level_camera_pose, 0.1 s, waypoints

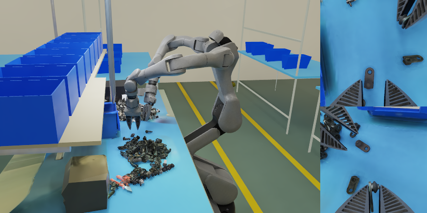R -101 770 1856, -18 89 -42, -50 28 82, 17. L -169 776 1733, 0 96 27, 100 1 -4, 39. Camera 841, 0 34 94, 100 0 0
R475693714482589458450528582017 L458694683500596527600501496039

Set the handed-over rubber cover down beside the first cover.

R476694714481590460450526583003 L456695682501598519600501492039
